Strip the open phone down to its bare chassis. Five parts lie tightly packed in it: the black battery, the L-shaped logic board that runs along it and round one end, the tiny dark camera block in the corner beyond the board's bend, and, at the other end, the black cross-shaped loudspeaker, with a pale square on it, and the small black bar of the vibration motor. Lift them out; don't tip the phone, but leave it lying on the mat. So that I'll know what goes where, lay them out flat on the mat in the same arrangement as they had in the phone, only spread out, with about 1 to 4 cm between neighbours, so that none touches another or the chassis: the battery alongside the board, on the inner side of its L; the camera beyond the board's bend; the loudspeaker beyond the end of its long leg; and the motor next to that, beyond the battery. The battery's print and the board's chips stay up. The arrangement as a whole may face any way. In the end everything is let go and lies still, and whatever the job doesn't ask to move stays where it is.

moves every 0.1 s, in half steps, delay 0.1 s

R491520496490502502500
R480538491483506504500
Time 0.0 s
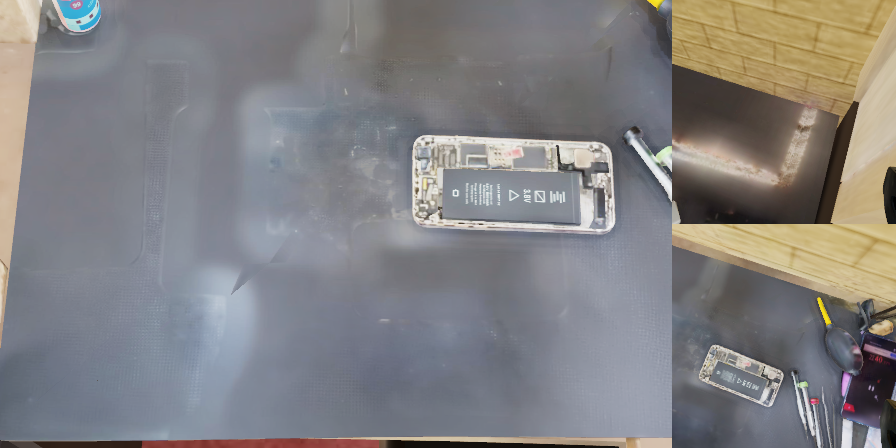C569 R543603333481587545593502536098 L414608288474559577594497534098

R460574483465512505500
R445600476455518505500
R441612475450526500500
R441614475450532494500
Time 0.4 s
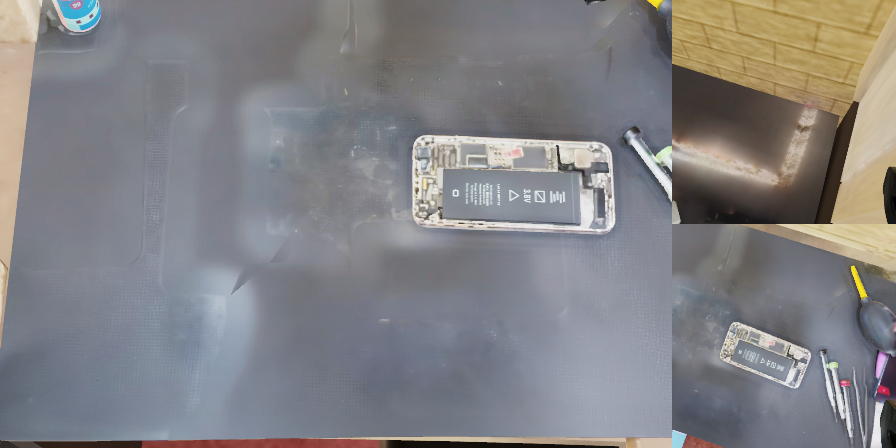C569 R536615330480594528594510533098 L414608288474559577594497534098

R446612475455534487500
R450614474459534485500
R458608480467532481500
R465600485474530480500
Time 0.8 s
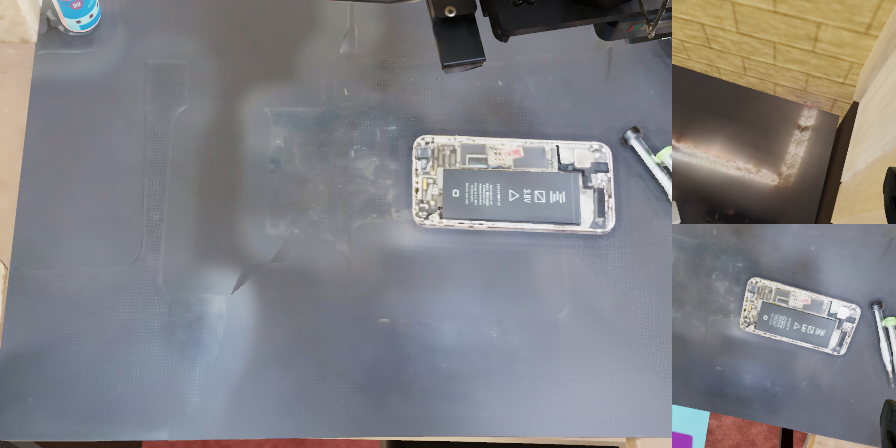C569 R526634325488599504597511520098 L414608288474559577594497534098

R478580500485524485500
R492564514495518491500
R501546518500514496500
R505536513500510496500
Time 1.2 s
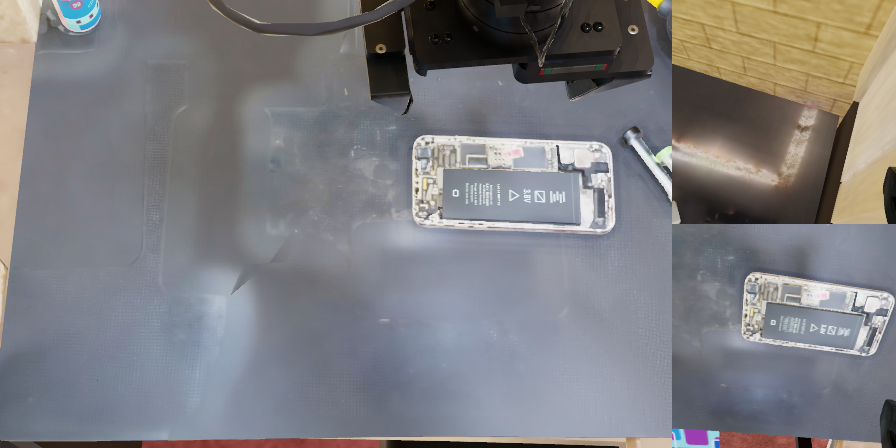C569 R522647326494600496599506510098 L414608288474559577594497534098

R506524507500506496500
R505516504500504496500
R506510502
R506508502
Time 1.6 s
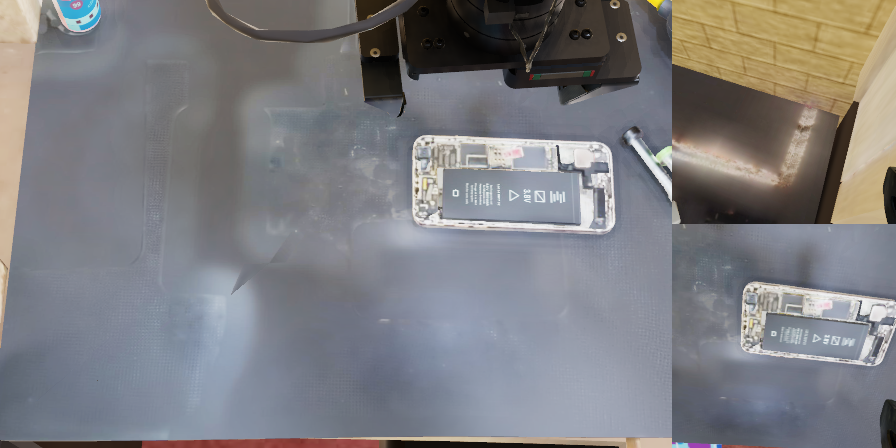C569 R522650327495600496600505508098 L414608288474559577594497534098

R506508502
R506508502
R506508502
R506508502
R504508502
R504504502
R502502501
hold
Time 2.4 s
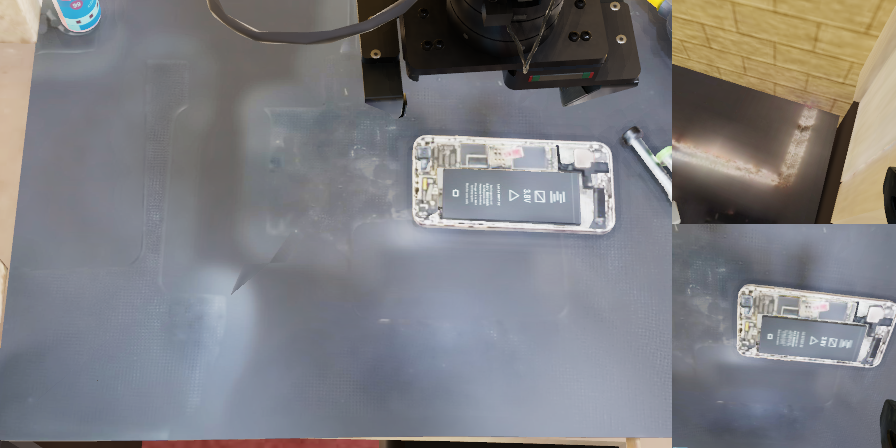C569 R522651327496600496600504507098 L414608288474559577594497534098

hold
R509516495500504500500
R515534489500506500500
R529558478498510499500
R537568474500514500500
R535566474502514501500
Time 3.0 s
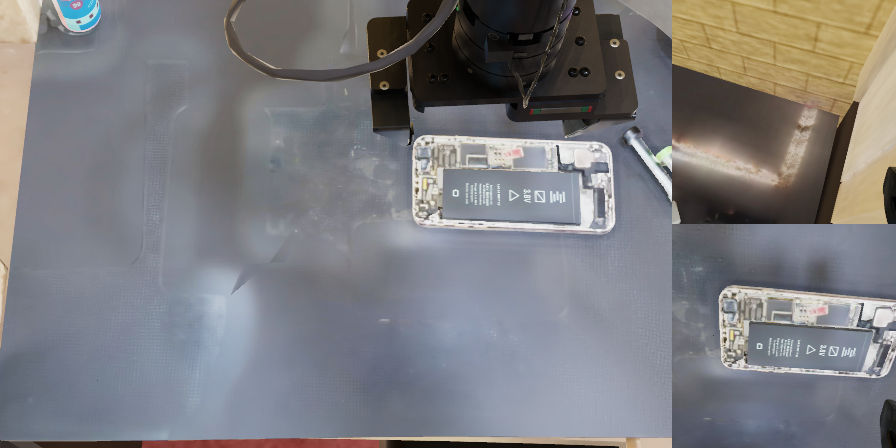C569 R525661325497600495600503504098 L414608288474559577594497534098

R528562479504512502500
R518546493506508502500
R514532502504506502500
R510520507504506502500
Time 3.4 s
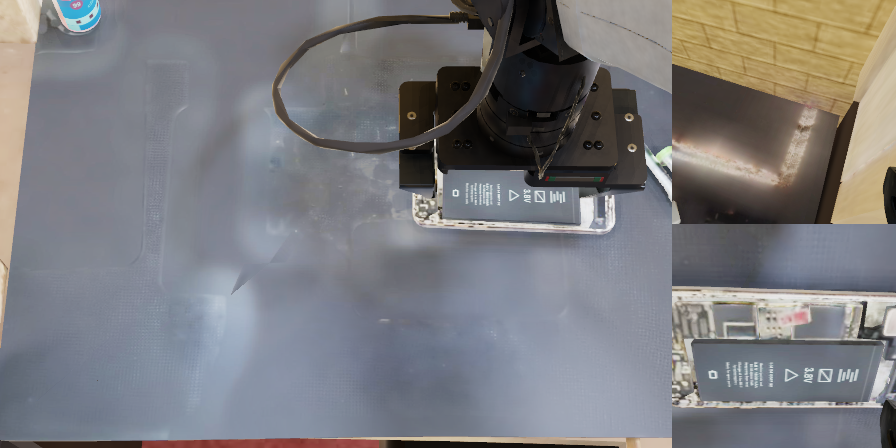C569 R529673322497600495600503499098 L414608288474559577594497534098

R508518506
R508512501
R504506500
hold
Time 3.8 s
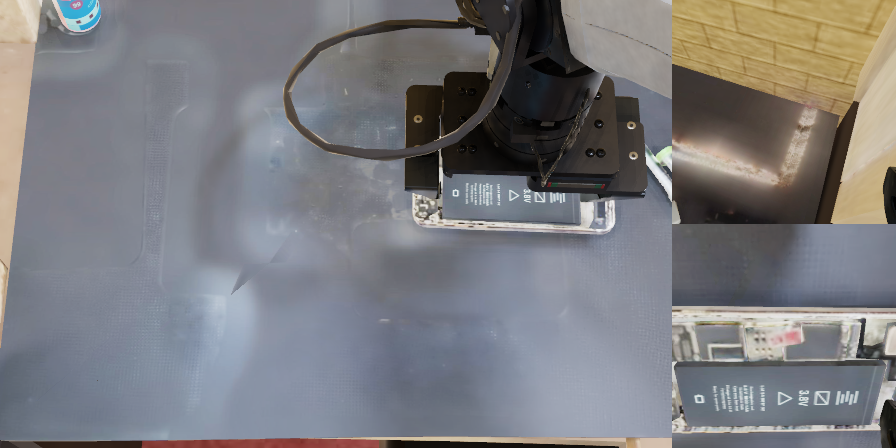C569 R530675323496600496600504497098 L414608288474559577594497534098

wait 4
R504504502500502504500
R504508502499500506500
R501506498
R494504498499496506500
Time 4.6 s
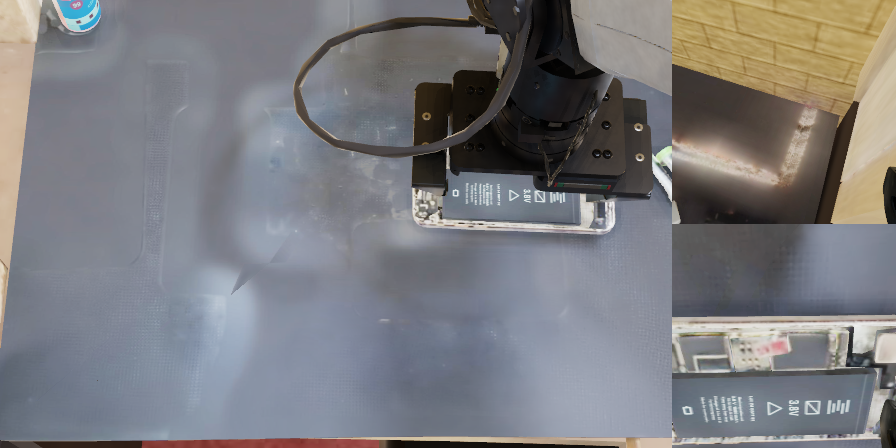C569 R531676323496600497600504494098 L414608288474559577594497534098

R493502497499496506500
R493500497498496504500
R493498497
R492498499
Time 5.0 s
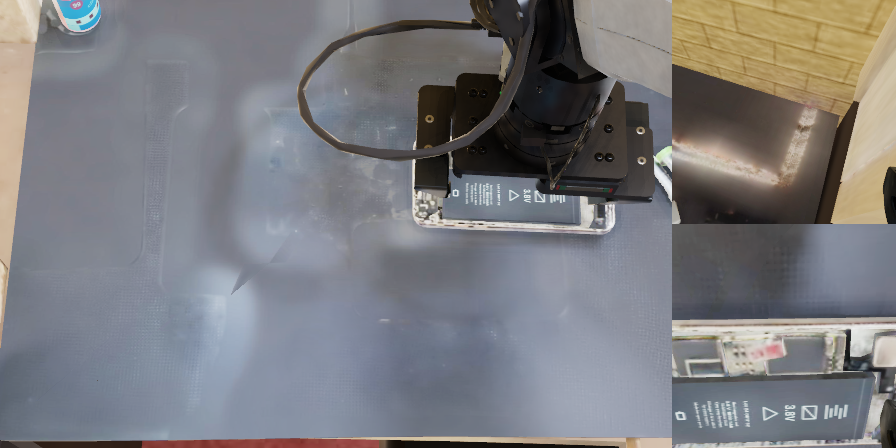C569 R532677323496600497600504494098 L414608288474559577594497534098

R492498499498496506500
R492498499498496506500
R492496499499496506500
R492496499500496504500
R492496499
R492496499
R492496499500496504500
R490496498498496506500
R492496499
R488496497499496506500
R486496496499494508500
R486496496499494508500
R488496497499496508500
R494496499498498504500
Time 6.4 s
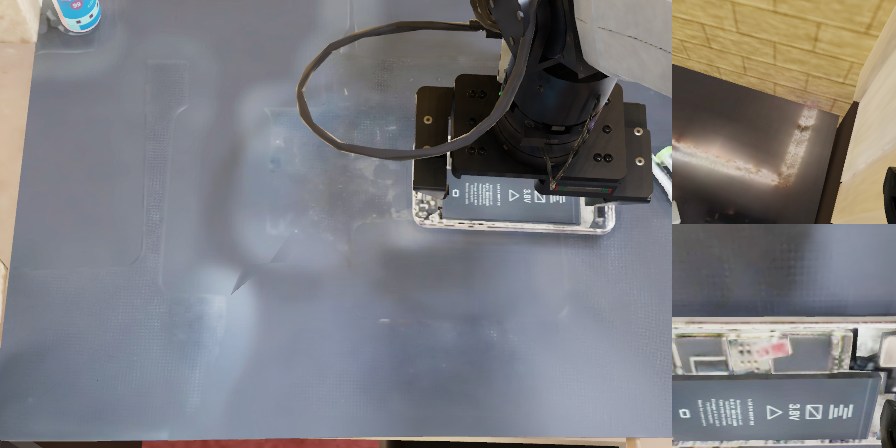C569 R531677323494600497600505495098 L414608288474559577594497534098

R497496501500498500500
hold
R497496501
R497496501
R497496501
R497496503
R497496503
R497496503
R497496503
R497496503
R497496503
R497496503
R497496503
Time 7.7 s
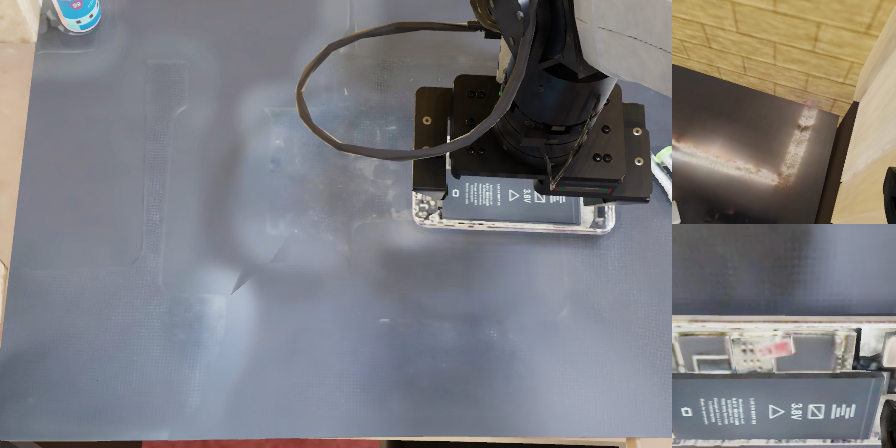C569 R531677323494600496600506496098 L414608288474559577594497534098

R497496503
R497502501
R498506499
R500506496
R500506496
R502506494
R502506494
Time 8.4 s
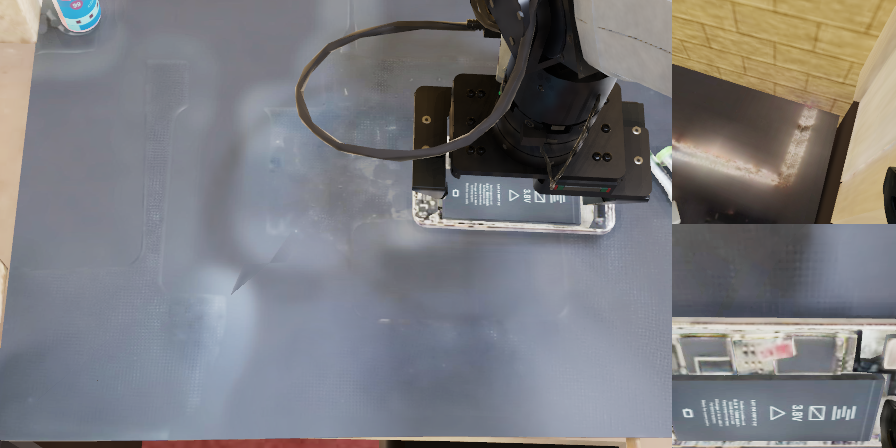C569 R531677323494600497600506496098 L414608288474559577594497534098

R502506494
R502506494
R502506494
R501504494
R502502496
hold
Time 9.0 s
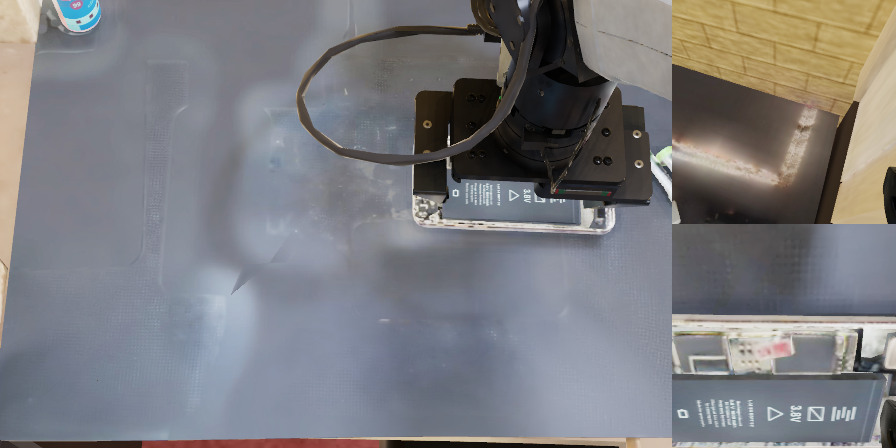C569 R531678323494600496600506496098 L414608288474559577594497534098

hold
R501502498
R501504498
R500504500502500501494
R500502500500500500494
R501500498500500500488
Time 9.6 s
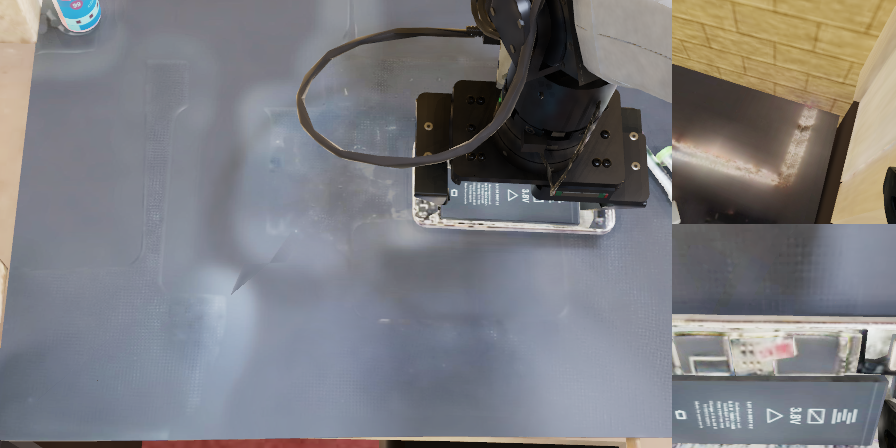C569 R531678322493600496600507496096 L414608288474559577594497534098

R500500500500502500494
R501500498500502500494
R500500500500500500494
R499488502506500502504
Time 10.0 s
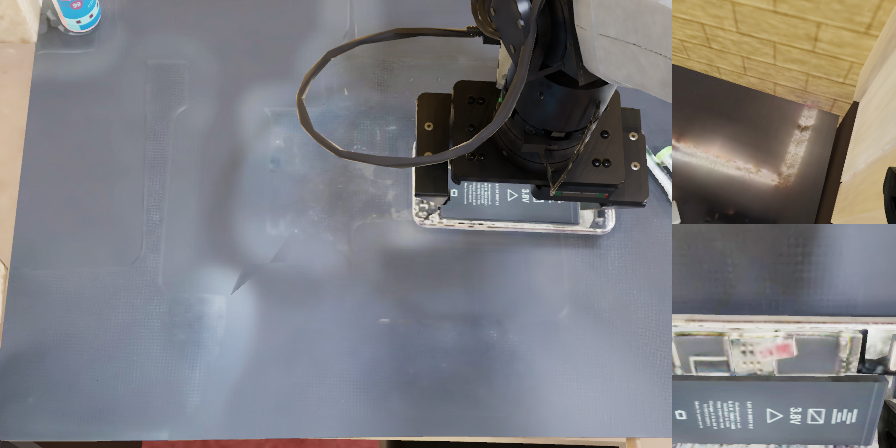C569 R531678322493600496600507496095 L414608288474559577594497534098

R498476506511500505500
R495462511517502507500
R495450517522502509500
R479446504515506506500
R463446489507510503500
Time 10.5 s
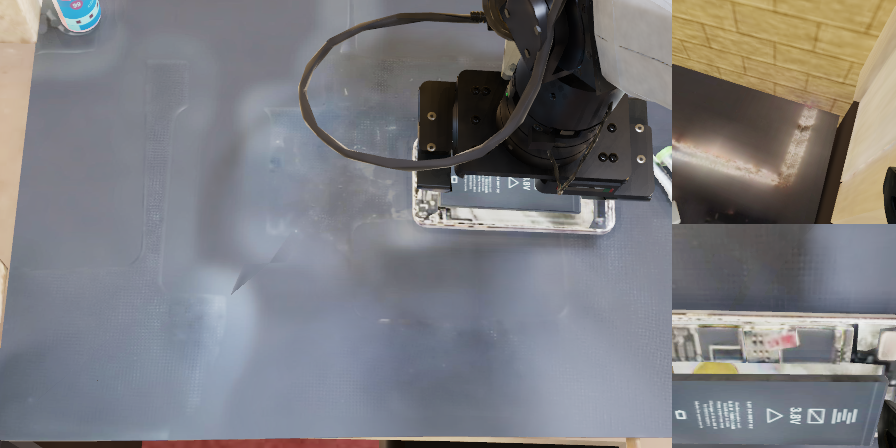C569 R530674324490599503599510497095 L414608288474559577594497534098

R430450470500518500500
R400444470504526502500
R386448467504532502500
R386458462502540501500
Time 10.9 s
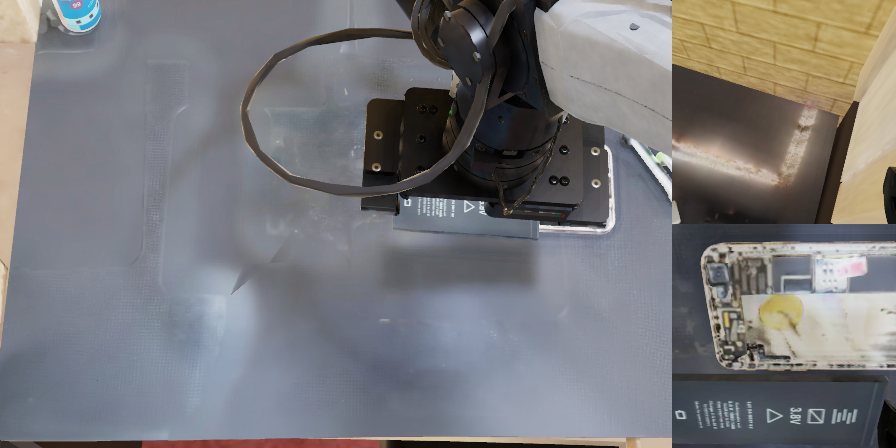C569 R520668316492600499599508493095 L414608288474559577594497534098

R385472458499542497500
R385480453497544497500
R387490454497544497500
R387498454498544499500
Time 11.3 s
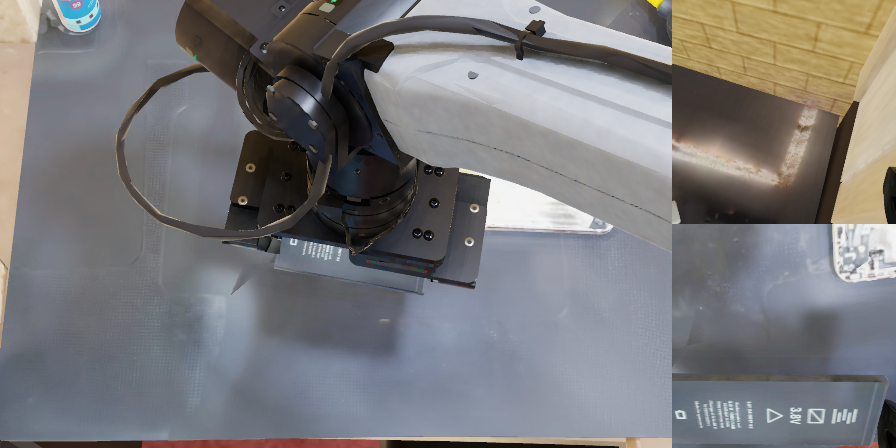C569 R504666308493600497598506482095 L414608288474559577594497534098

R421522475500536500500
R455540494500528500500
R479542508502520501500
R491544505500512500500
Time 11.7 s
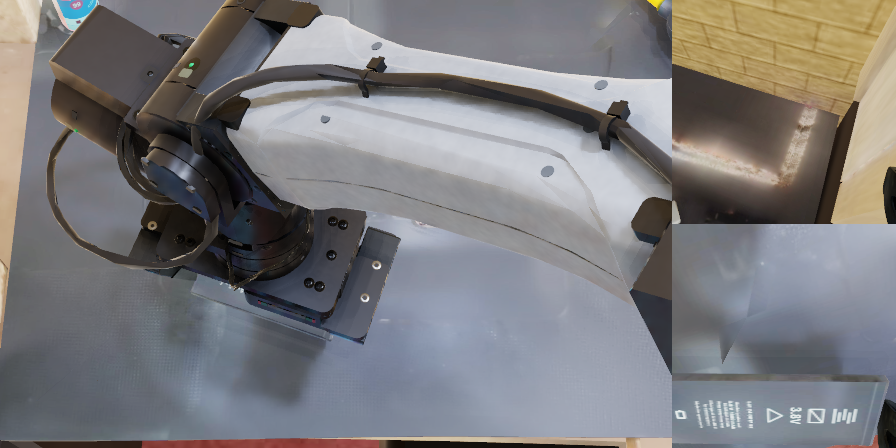C569 R490671303494600497594505466095 L414608288474559577594497534098

R503538499499508497500
R505534498499506497500
R503524497
R503520499
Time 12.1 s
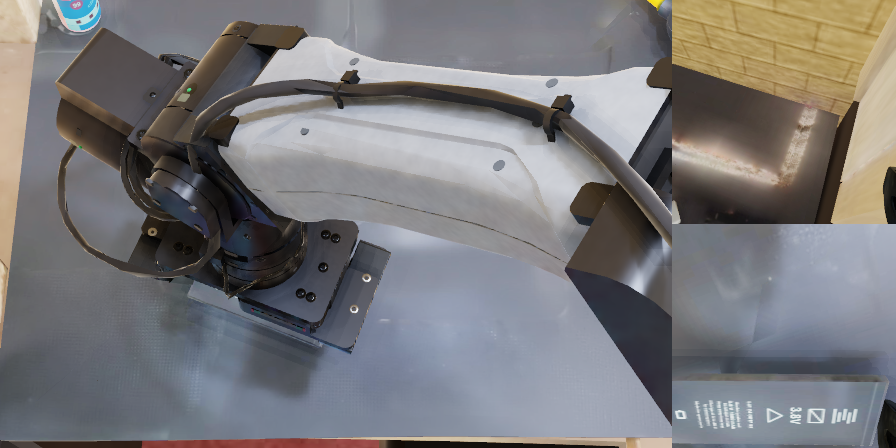C569 R490676304493600498593506464095 L414608288474559577594497534098

R503512497
R503508499
R501506498
R501506498
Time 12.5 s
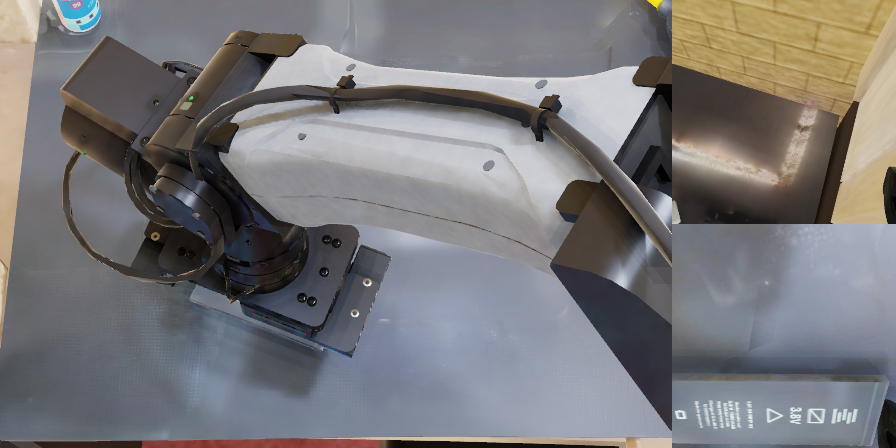C569 R490678304493600498593506464095 L414608288474559577594497534098

R501504498
R501504498
R501504498
R501504498
R501504498
R501504498
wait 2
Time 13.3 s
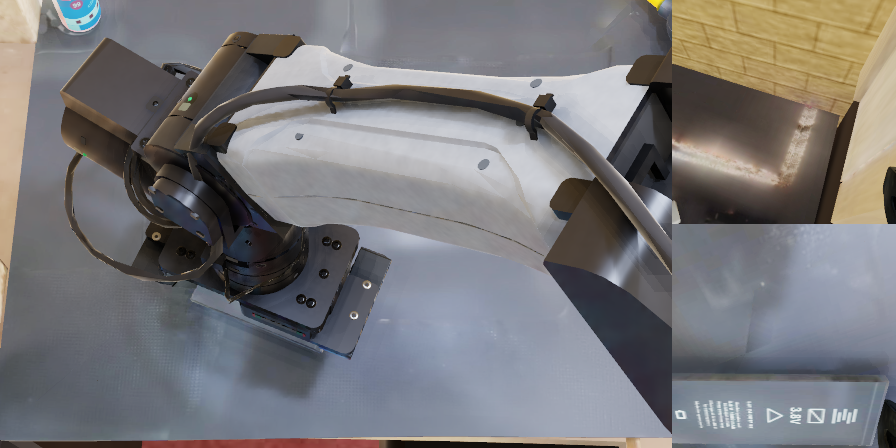C569 R490678304494600498592505462095 L414608288474559577594497534098

hold
hold
R499498502500500500514
R499494502
R494478504504500506500
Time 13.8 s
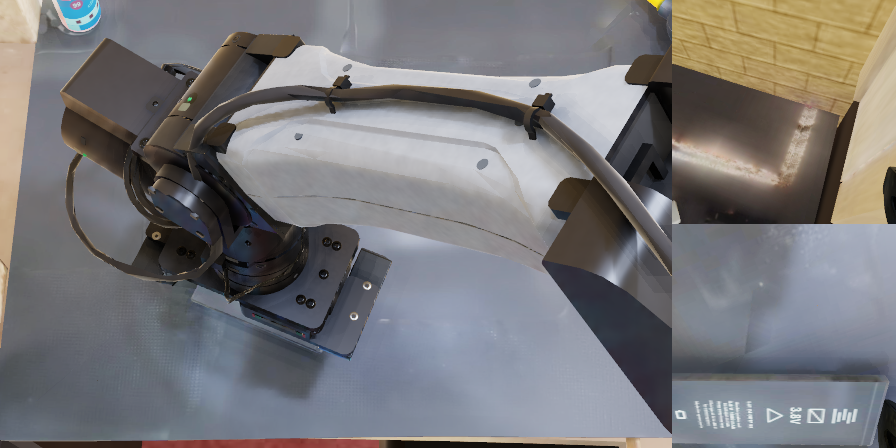C569 R490678304494600498592505462097 L414608288474559577594497534098

R488462508508498512500
R485446511510498517500
R485434511513500521500
R483428510515498522500
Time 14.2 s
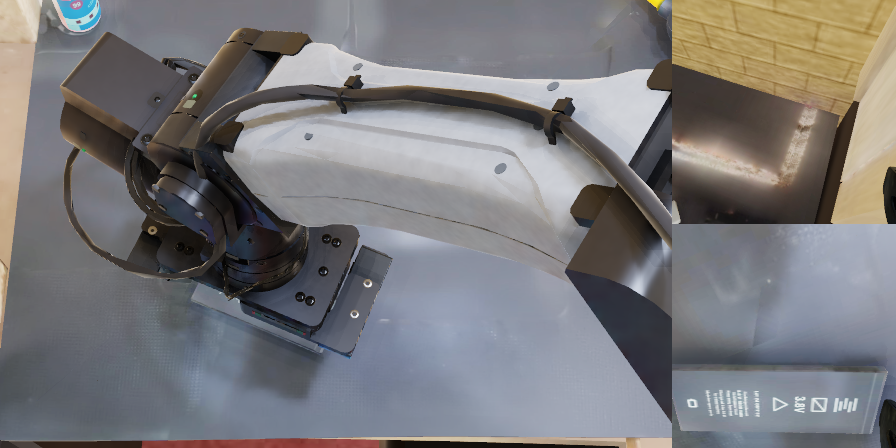C569 R489676304491600500592508462098 L414608288474559577594497534098

R485432509515498522500
R501446513512478514460
R516458520508458506460
R532470531508428501460
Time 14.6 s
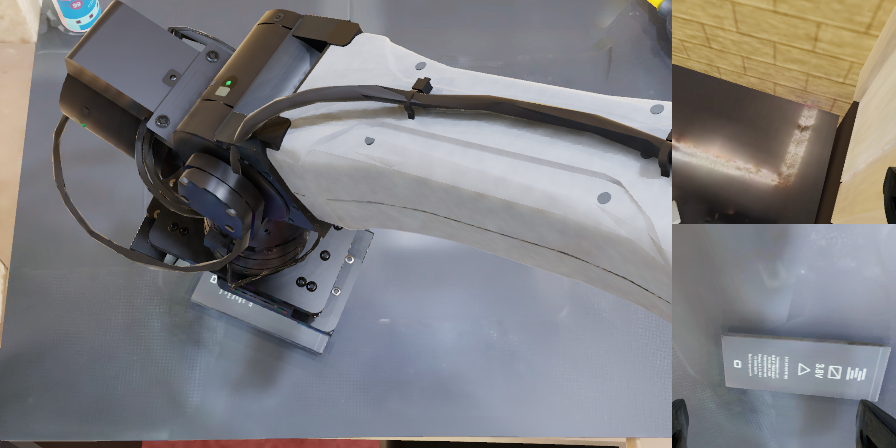C569 R487668306483598505591518463076 L414608288474559577594497534098

R542472540509406499461
R542470544510388502473
R540470543510378502492
R537470546511372505500
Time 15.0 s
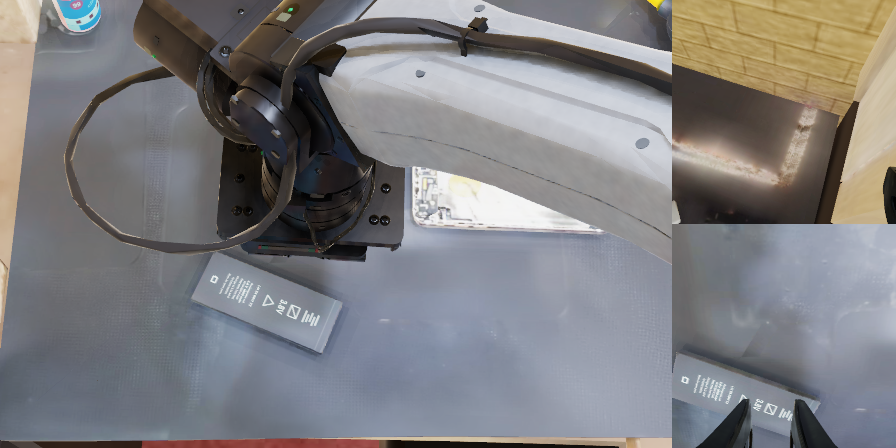C569 R497668311488599498599512503020 L414608288474559577594497534098

R533470549513370505500
R534472554513368505500
R536478552512368503500
R536484552511370500500
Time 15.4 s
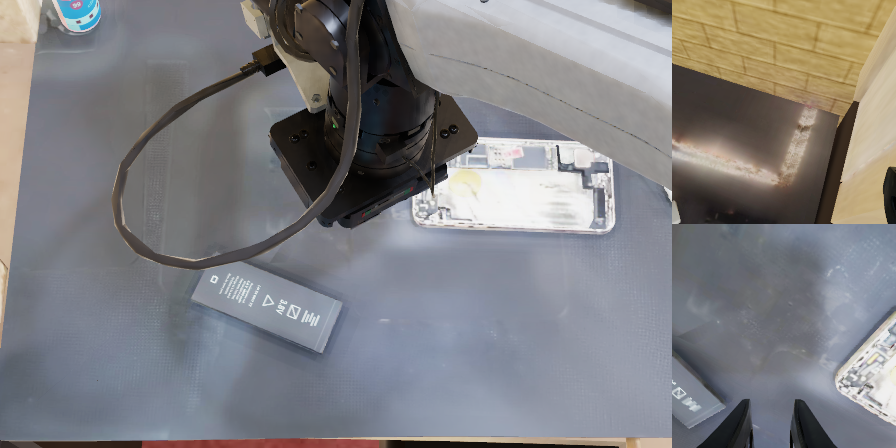C569 R504667316491599493585511551019 L414608288474559577594497534098

R539490551512370498500
R541496552512370498500
R541502552512370497500
R528516547510406498500
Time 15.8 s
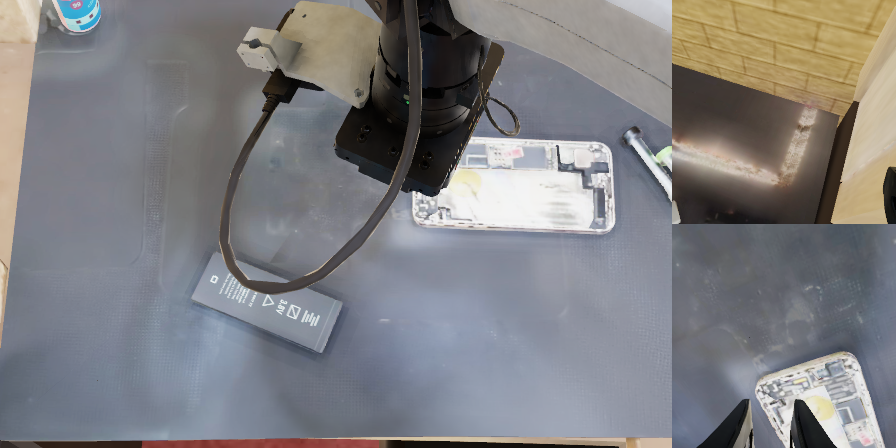C569 R512668322497599490535510593019 L414608288474559577594497534098

R514530539507442499500
R506534527506470501500
R509534515503484499500
R511522505499490497500
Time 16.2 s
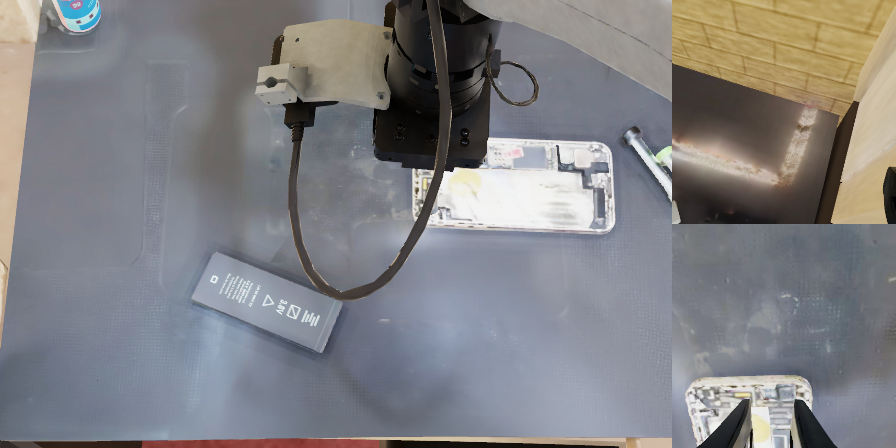C569 R514674327499600493507507600019 L414608288474559577594497534098

R510510502499494497500
R507502503
R505500504
R505500504
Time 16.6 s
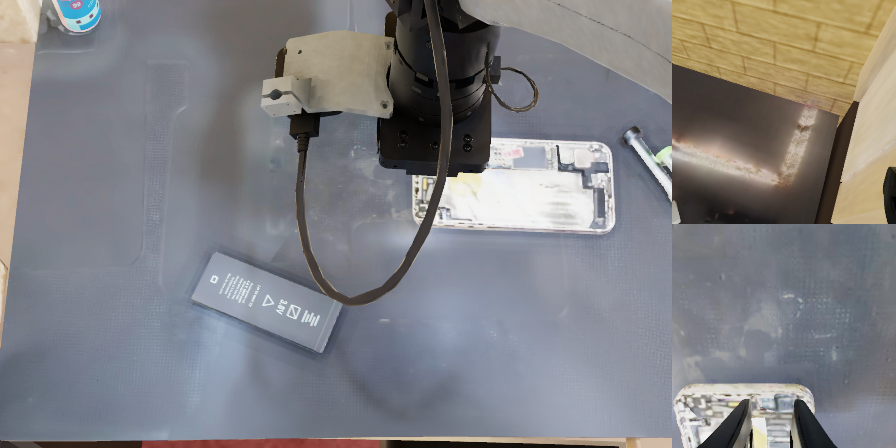C569 R515676327500600493505507600019 L414608288474559577594497534098

R506500502
R506498502
R506498502
R506498502
R506498502
R506498502
R506498502
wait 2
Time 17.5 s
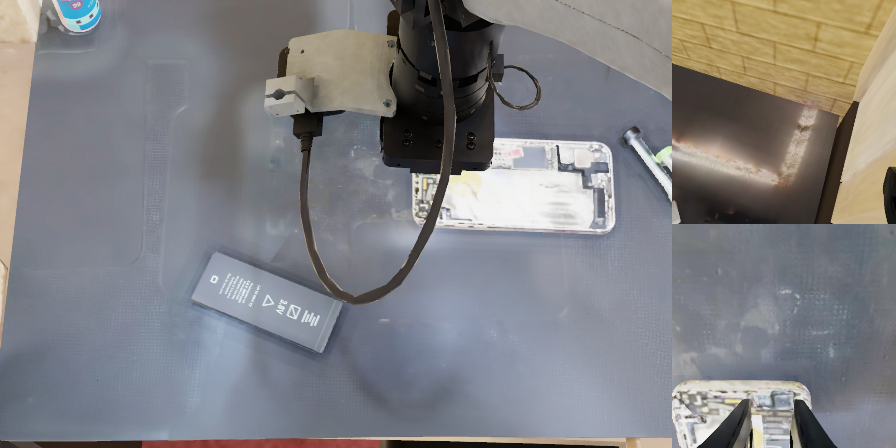C569 R516676327501600493504507600019 L414608288474559577594497534098

hold
hold
R504504500
R506508501
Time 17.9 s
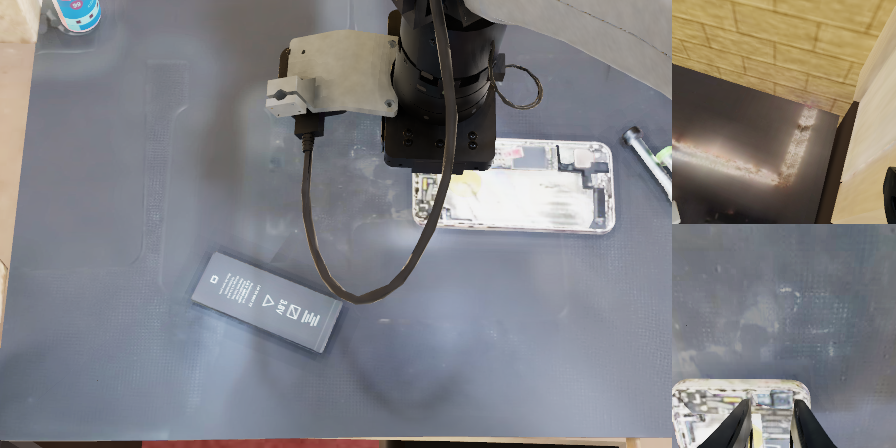C569 R516676327501600493503507600019 L414608288474559577594497534098

R506508501
R502508501
R499506502
R499506502
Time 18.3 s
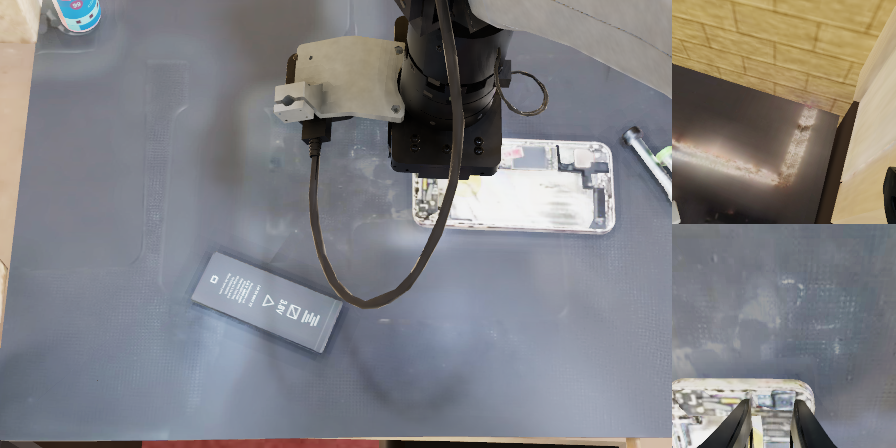C569 R517677327501600493504507600019 L414608288474559577594497534098

R499506502
R500506500
R498504499
R500504500
R500504500
R498504499
R500504500
R500504500
R500504500
R498504499
R498504499
R500504500
R500504500
R500508500
R500512500
R500512500
R500512500
R500506500
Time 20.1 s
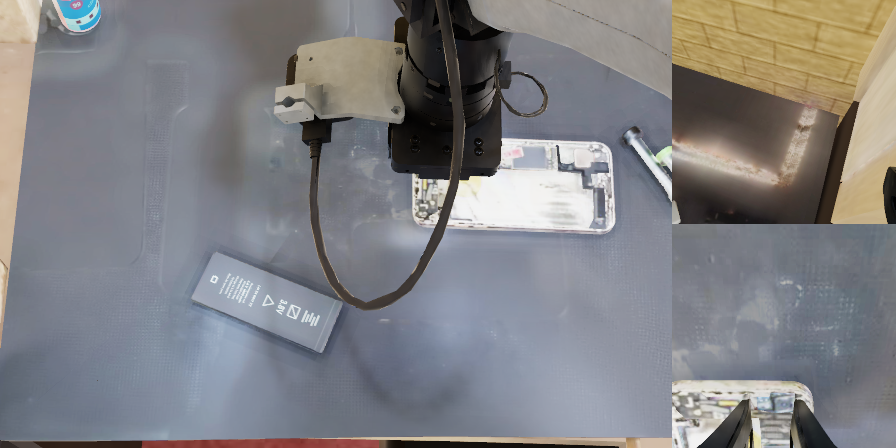C569 R517678327501600493503507600019 L414608288474559577594497534098

R500502500
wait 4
R500504500
R500506500
R500506500500500500495
R500506500500500500495
R500506500500500500492
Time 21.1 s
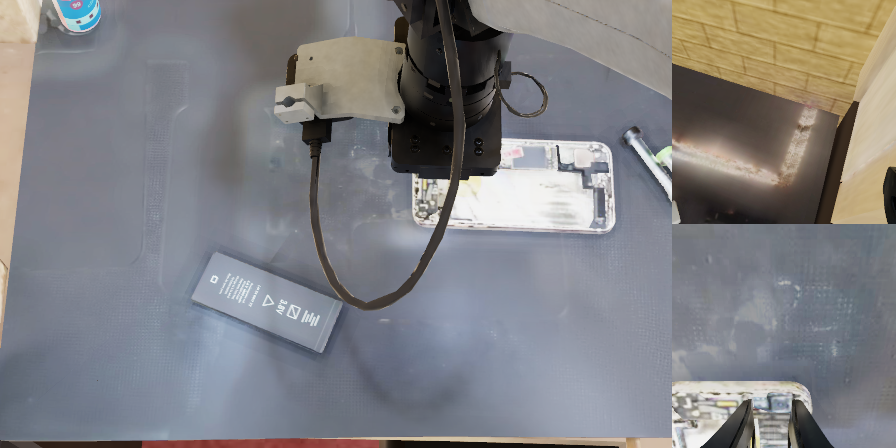C569 R517678327501600494503506600018 L414608288474559577594497534098

R499506497498500499493
R499506497498500499493
R501506498498500499495
R501506498498500499495
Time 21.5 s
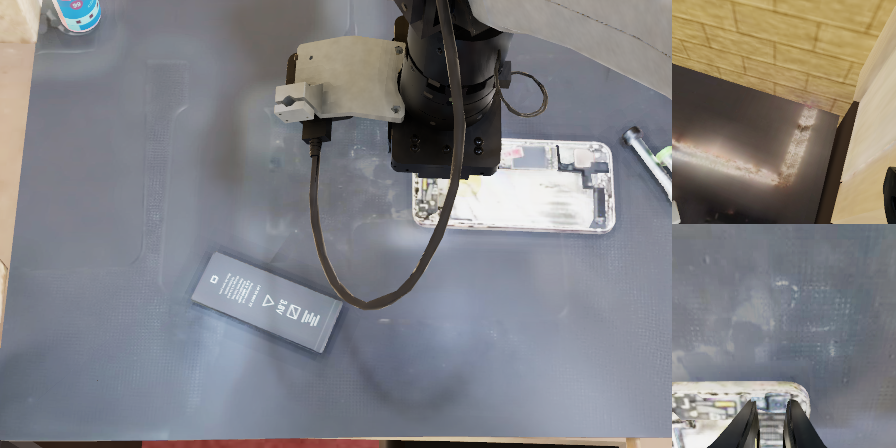C569 R517678327501600494503506600014 L414608288474559577594497534098

R501504498498500499505
R501502498
hold
hold
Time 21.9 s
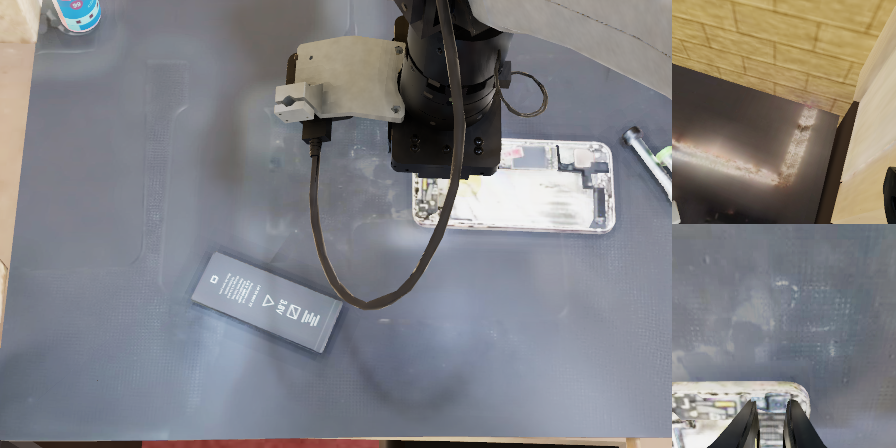C569 R517678327500600494503506600014 L414608288474559577594497534098

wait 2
R499482502505500504500
R495462507510500507500
R493448510516500509500
R492436514521500511500
R475430507516506509500
R461432499508510506500
R424432496503518503500
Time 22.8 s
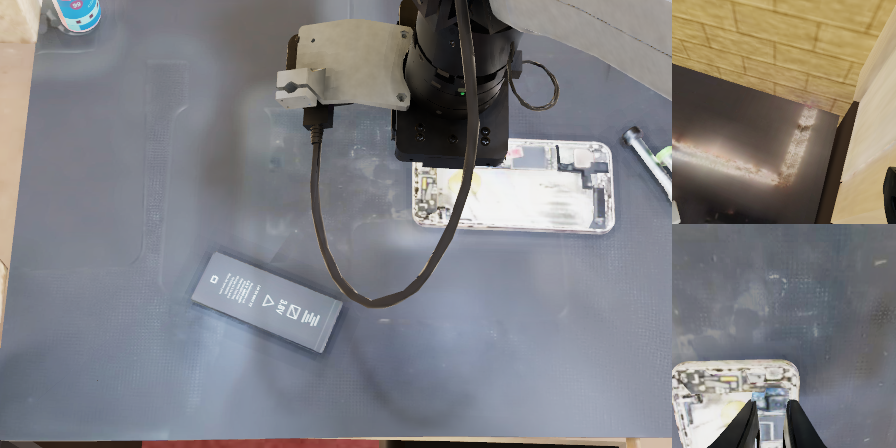C569 R517673328498600498504502600014 L414608288474559577594497534098

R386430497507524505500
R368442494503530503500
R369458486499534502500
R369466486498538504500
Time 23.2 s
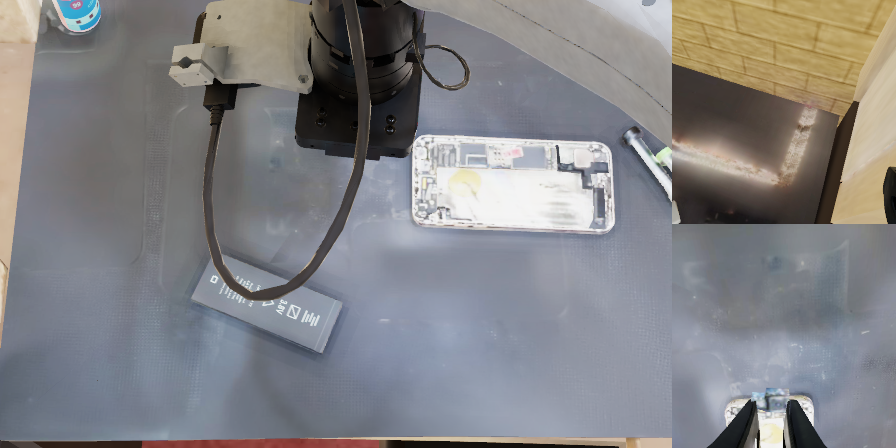C569 R501664325500600496511504599014 L414608288474559577594497534098

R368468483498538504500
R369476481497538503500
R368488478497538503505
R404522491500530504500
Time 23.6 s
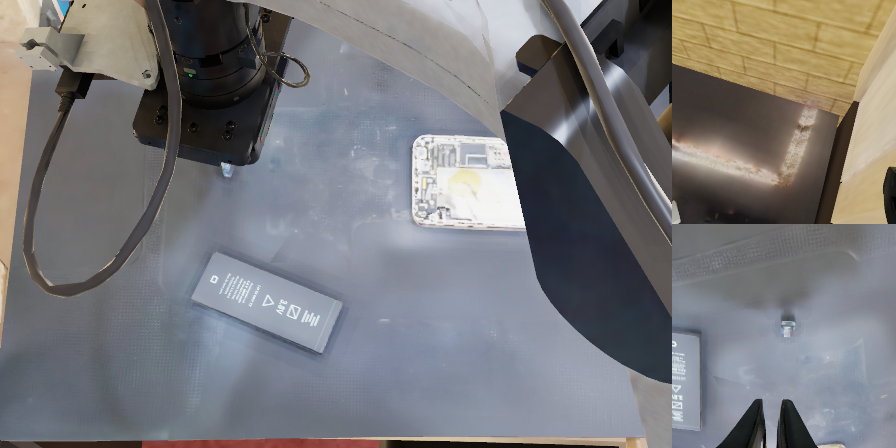C569 R481662323502600493526507596008 L414608288474559577594497534098

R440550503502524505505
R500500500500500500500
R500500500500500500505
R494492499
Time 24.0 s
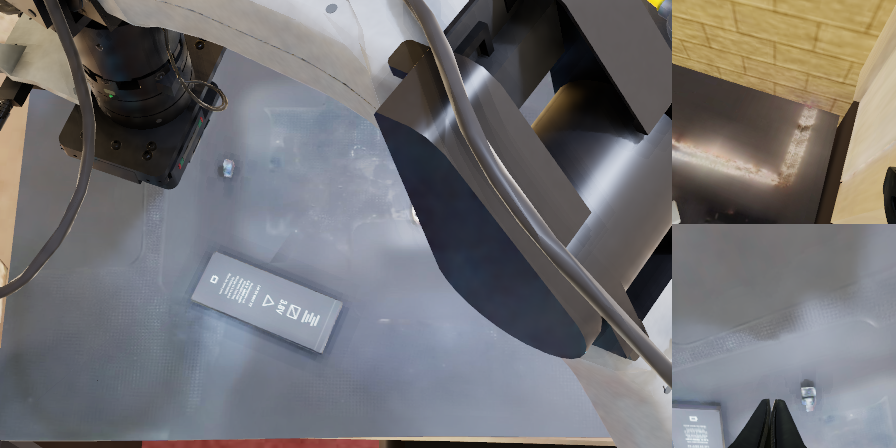C569 R473668323502600492534506594003 L414608288474559577594497534098

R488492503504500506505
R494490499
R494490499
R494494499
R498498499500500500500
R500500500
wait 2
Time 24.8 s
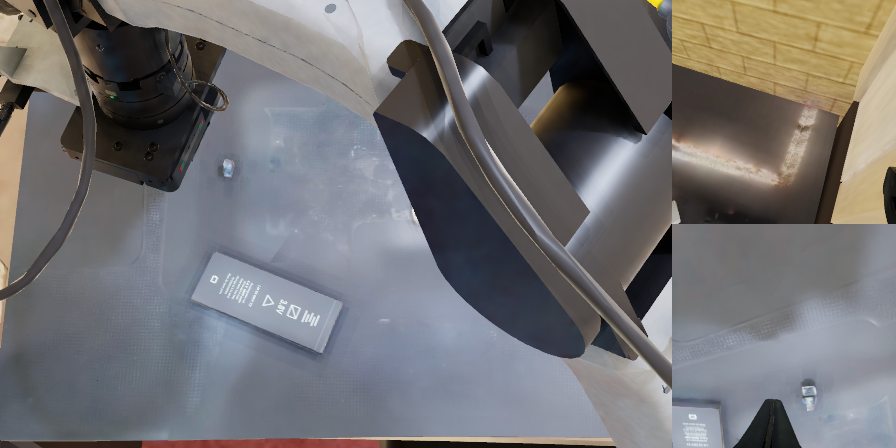C569 R474668323503600492533507594000 L414608288474559577594497534098

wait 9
R509488499501496503521
R520478500501490503521
R539476499503484503511
R548468501506478507500
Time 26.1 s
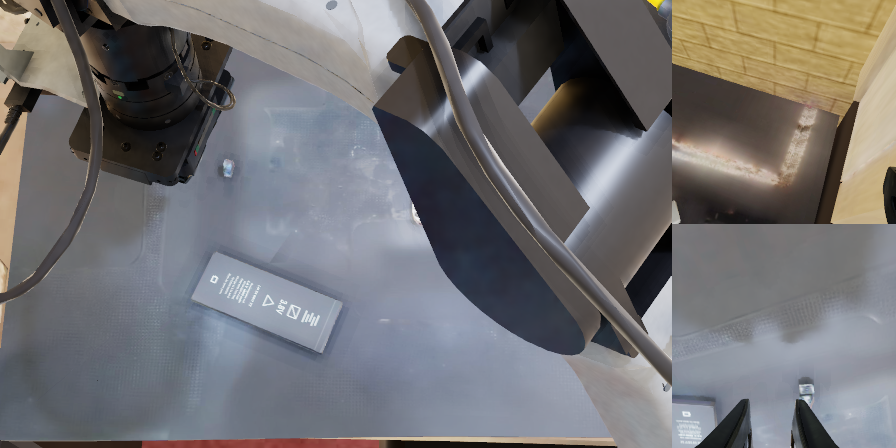C569 R476669323504599491531507595020 L414608288474559577594497534098

R533492510507482509500
R512524518508490508500
R505542513503496503500
R506544507
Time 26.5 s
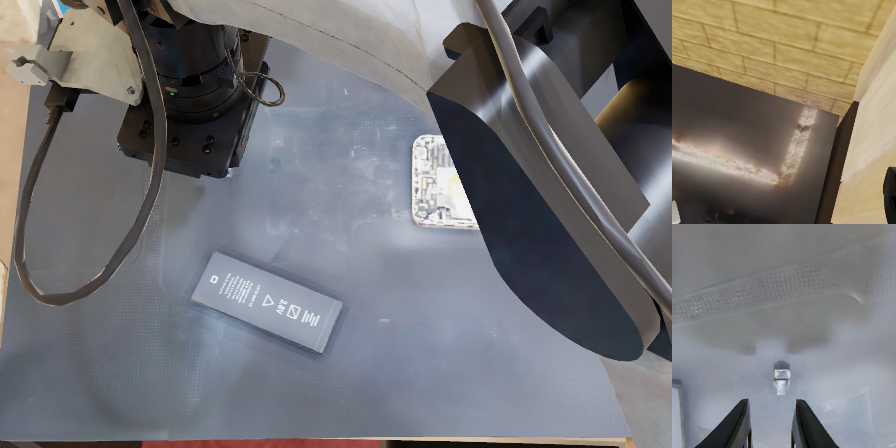C569 R480670325501600494525506597020 L414608288474559577594497534098

R506534501
R508524497
R506512496
R505508498
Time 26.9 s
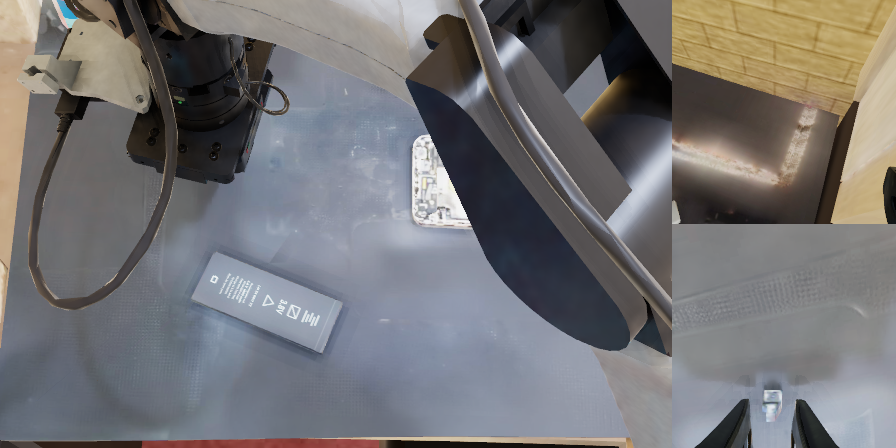C569 R480675326501600494524506597020 L414608288474559577594497534098

R505508498
R505508498
R503508497
R503508497
R503506497
R503506497
R503506497
R503506497
R503504499
hold
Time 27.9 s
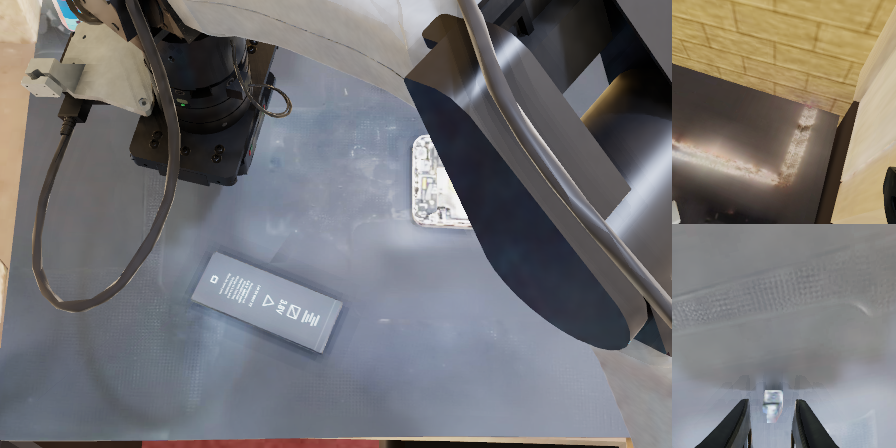C569 R481675326501600494524506597020 L414608288474559577594497534098

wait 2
R500508500
R500514500
R503512499
R503512497
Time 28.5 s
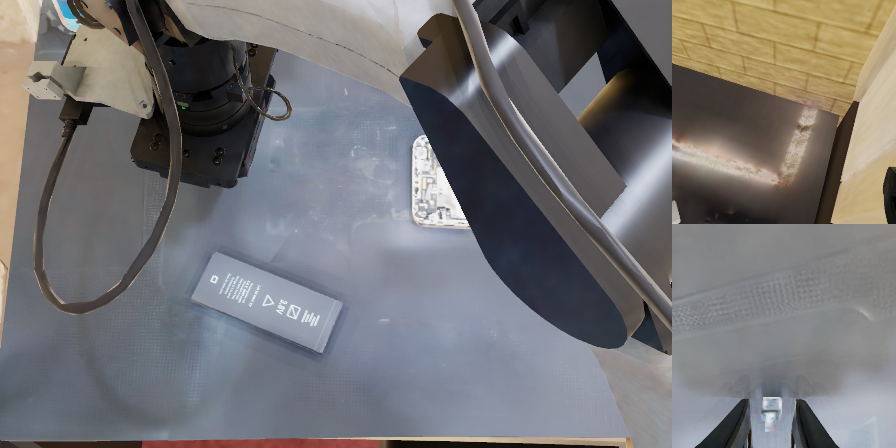C569 R481677326501600494524506597021 L414608288474559577594497534098

R503512499
R500512500
R503512499
R503508499
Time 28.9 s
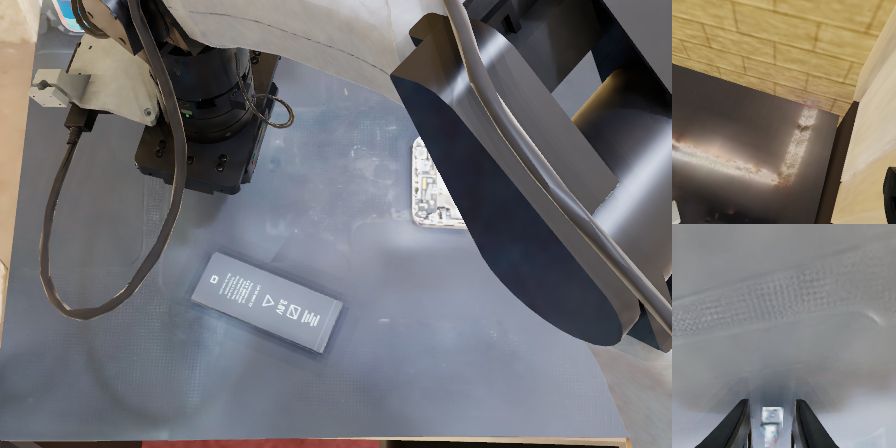C569 R481679326501600494524506597020 L414608288474559577594497534098

hold
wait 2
R501502498500500500495
R503502499500500500495
R501502498500500500491
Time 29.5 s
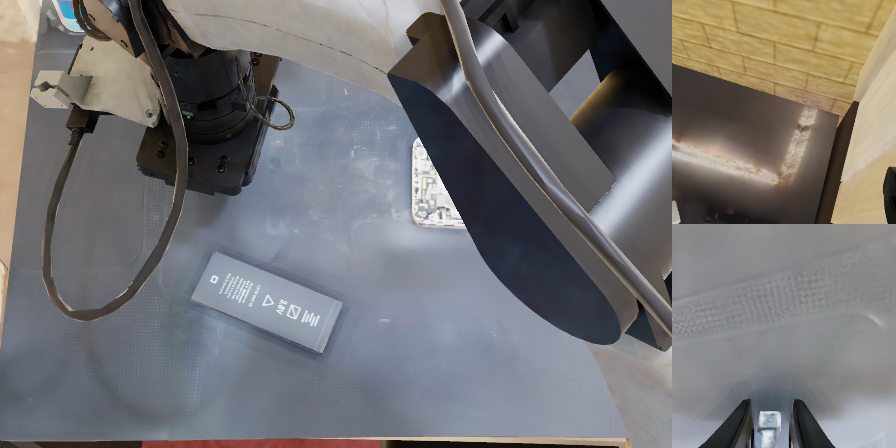C569 R481679326501600494524505597017 L414608288474559577594497534098

R502502496498500499492
R501502494498500499494
R501502494498500499495
R501502494498500499495
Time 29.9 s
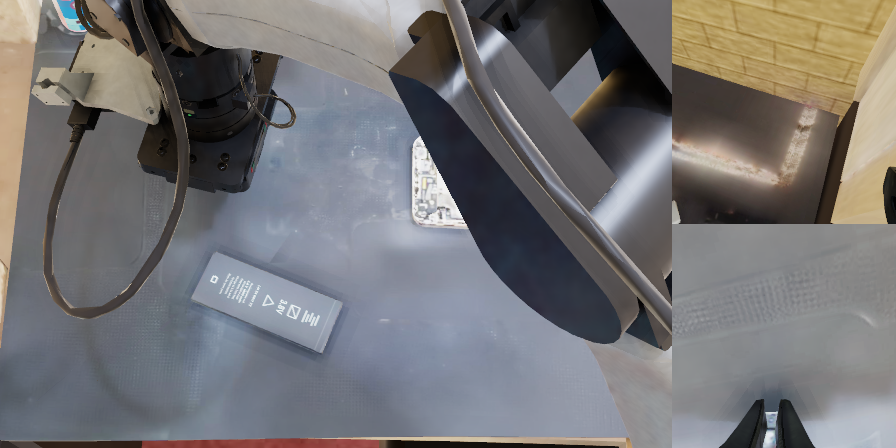C569 R481679327501600495524505597007 L414608288474559577594497534098

R501502494498500499495
R501502494498500499495
R501502494498500499505
R501502494
R501502494
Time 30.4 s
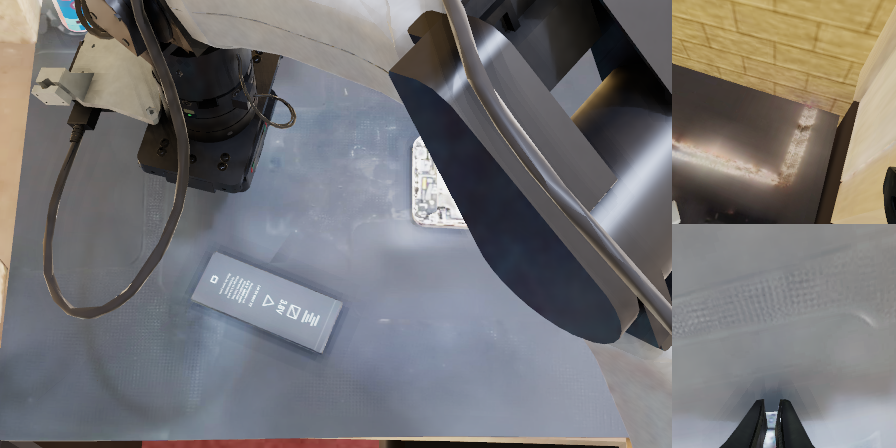C569 R481679327501600495524505597007 L414608288474559577594497534098

R500502496
R500502496
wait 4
R497474503504500506500
R491446507510500513500
R490434509513500514500
R484420513514500517500
R481424514513518516500
